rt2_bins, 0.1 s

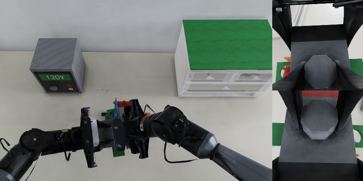R 240 30 220, 24 43 -87, 92 18 35, 84. L 224 84 235, 35 -75 -56, -92 -17 -34, 36. Camera 4 4 865, 51 0 -86, 1 -100 0

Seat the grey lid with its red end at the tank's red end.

0 128 128 128 128 128 128 131 128 128 128 128 128 128 255
